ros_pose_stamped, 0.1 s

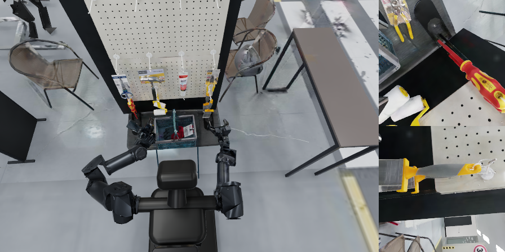R 606 -259 215, 98 22 -1, 21 -97 -11, 107. L 542 209 275, 75 13 -64, 59 -58 57, 85. Camera -114 -36 1505, 46 -2 -89, -3 -100 1
right_pose: {position: {x: 0.6056, y: -0.2589, z: 0.2148}, orientation: {x: -0.708, y: -0.039, z: -0.695, w: 0.114}}
right_gripper: {position: 0.1066}
left_pose: {position: {x: 0.5423, y: 0.2089, z: 0.2755}, orientation: {x: 0.793, y: 0.439, z: 0.400, w: 0.137}}
left_gripper: {position: 0.0850}

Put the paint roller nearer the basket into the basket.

left_pose: {position: {x: 0.5571, y: 0.1799, z: 0.3036}, orientation: {x: 0.825, y: 0.313, z: 0.461, w: 0.091}}
left_gripper: {position: 0.0862}
